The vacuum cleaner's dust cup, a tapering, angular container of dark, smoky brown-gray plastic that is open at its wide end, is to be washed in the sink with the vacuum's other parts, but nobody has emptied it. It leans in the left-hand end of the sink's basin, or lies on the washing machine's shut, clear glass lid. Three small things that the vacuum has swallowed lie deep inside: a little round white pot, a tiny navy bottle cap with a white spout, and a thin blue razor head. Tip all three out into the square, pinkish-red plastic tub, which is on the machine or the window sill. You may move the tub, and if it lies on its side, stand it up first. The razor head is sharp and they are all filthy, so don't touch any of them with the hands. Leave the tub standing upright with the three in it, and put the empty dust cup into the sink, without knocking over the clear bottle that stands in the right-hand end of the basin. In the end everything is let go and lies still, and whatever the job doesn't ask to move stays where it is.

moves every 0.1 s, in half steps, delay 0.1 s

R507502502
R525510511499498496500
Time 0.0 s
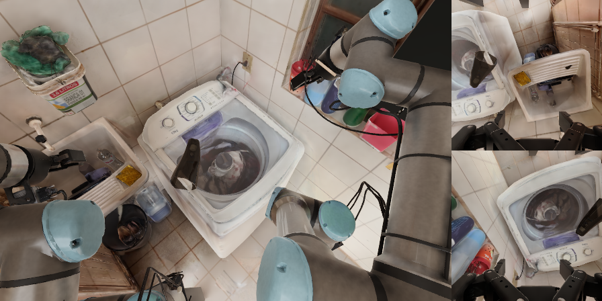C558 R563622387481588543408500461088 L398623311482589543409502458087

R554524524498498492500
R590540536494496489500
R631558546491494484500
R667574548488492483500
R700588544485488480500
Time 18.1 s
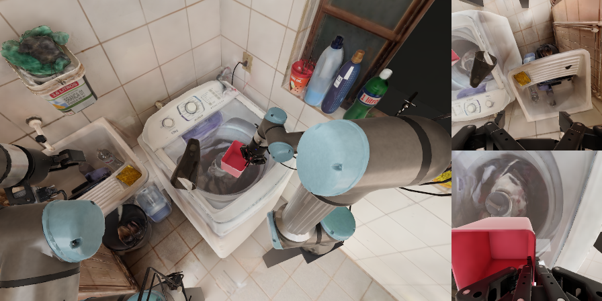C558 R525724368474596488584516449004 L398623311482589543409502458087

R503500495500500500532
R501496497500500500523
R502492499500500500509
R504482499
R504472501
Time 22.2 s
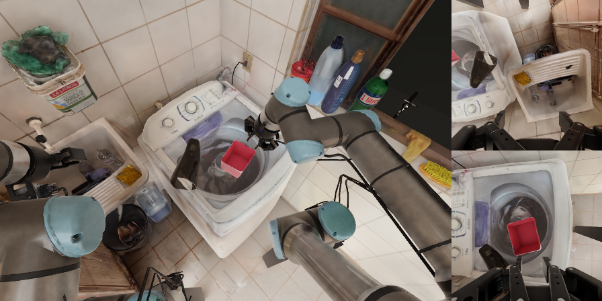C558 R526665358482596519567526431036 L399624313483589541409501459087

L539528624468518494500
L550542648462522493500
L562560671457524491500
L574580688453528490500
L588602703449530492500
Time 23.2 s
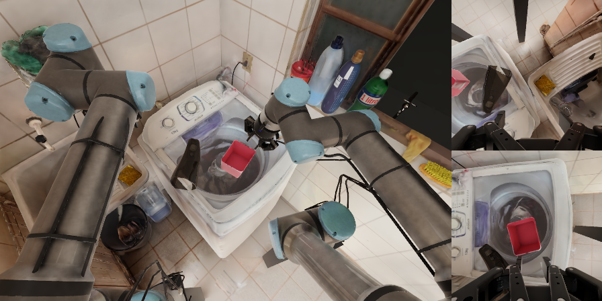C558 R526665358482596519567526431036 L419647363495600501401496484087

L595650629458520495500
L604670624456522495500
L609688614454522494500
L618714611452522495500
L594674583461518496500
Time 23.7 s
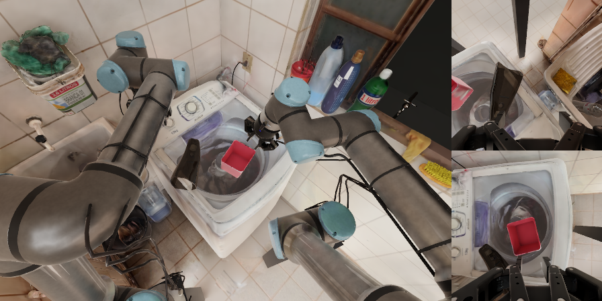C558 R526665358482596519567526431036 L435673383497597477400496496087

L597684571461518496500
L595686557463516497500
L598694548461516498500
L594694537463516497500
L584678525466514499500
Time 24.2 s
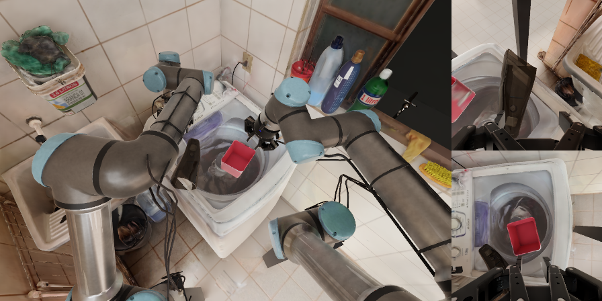C558 R526665358482596519567526431036 L448698392496591460400498505087

L568650516472512499500
L549610509479508499500
L533572504487506500500
L520542502494502500500
L511522501
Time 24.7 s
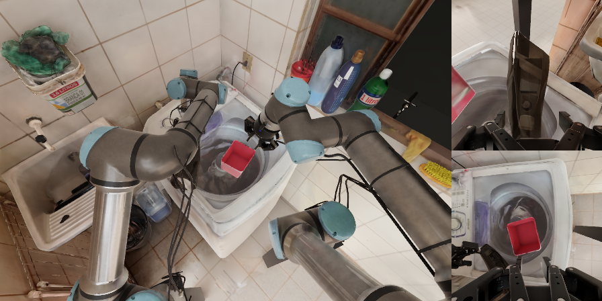C558 R526665358482596519567526431036 L458719395494585448401499511087

L506512500
L503506501
L503504501
hold
hold
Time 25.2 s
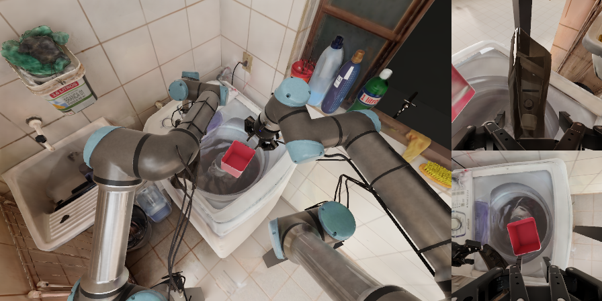C558 R526665358482596519567526431036 L458720395494585448401499511087

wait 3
L499504498498500501500
L498508494497500503500
L499518490496500506500
L499524485494500508500
L498532482495500510500
L497536478495500510500
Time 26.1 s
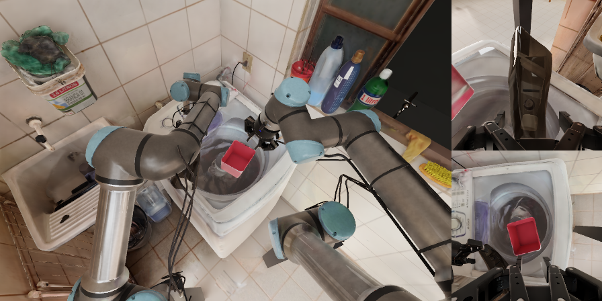C558 R526665358482596519567526431036 L459723394492584446401497511087

L496538476497500509500
L496538476498500507500
L496530480
L496526482
L494524483
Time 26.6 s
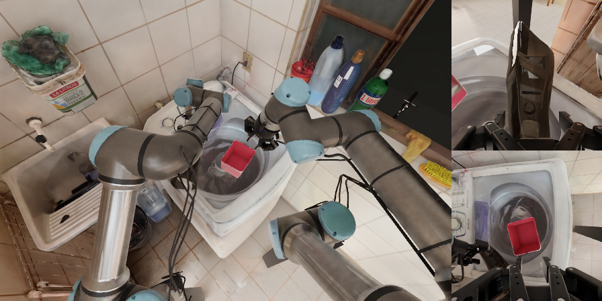C558 R526665358482596519567526431036 L458728391489583445401494511087

L495520485
L495518485
L496516487
L496516487
L496514489
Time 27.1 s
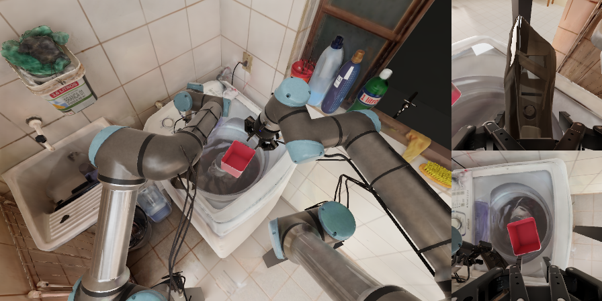C558 R526665358482596519567526431036 L458732389489583445401494511087

L496512489
L496510489
L497510490
L497508490
L498508492
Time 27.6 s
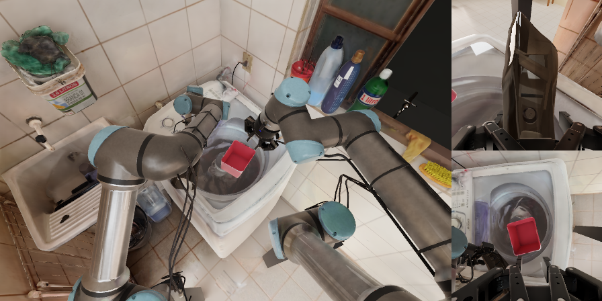C558 R526665358482596519567526431036 L457734387489583445401493511087

L498506492
L498504494
L498504494
L499502496
L498504494
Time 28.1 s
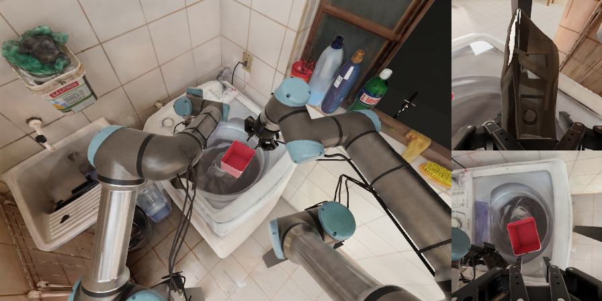C558 R526665358482596519567526431036 L457735386489583445401494511087

L498504494
L498506492
L498506492
L497508490
L497510490
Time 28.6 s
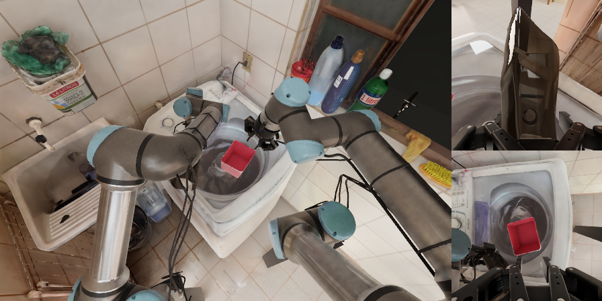C558 R526665358482596519567526431036 L457736386489583446401494511087

L496510489
L496512489
L500500500500500500500
hold
L500498500
L500496500
L502488506
L501484508
L501482510
L502476514
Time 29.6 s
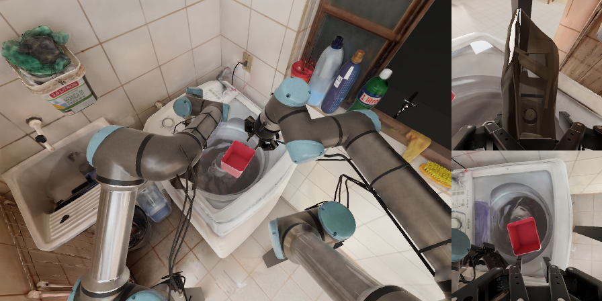C558 R526665358482596519567526431036 L457734387489583446401494511087

L503472516
L504470520
L503466522
L503466522
L503464522
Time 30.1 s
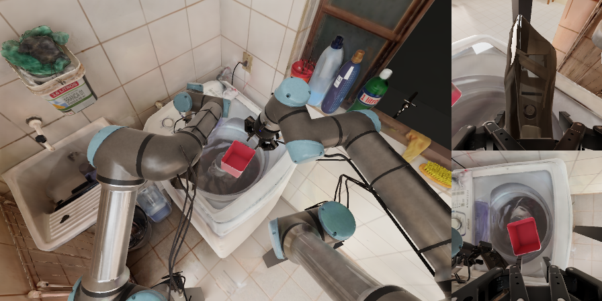C558 R526665358482596519567526431036 L458730390489583446401494511087

L503464522
L503464522
L503464522
L503464522
L501472516
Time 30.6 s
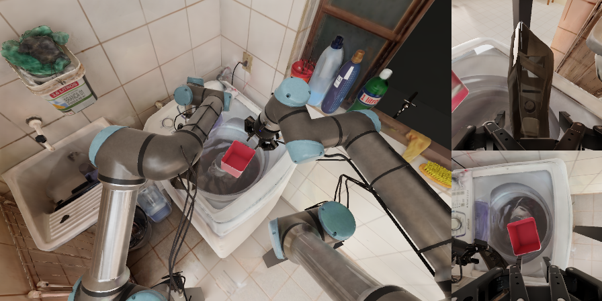C558 R526665358482596519567526431036 L459725393489583446401494511087

L499482511
L498490507
L497494503
L498498501
hold
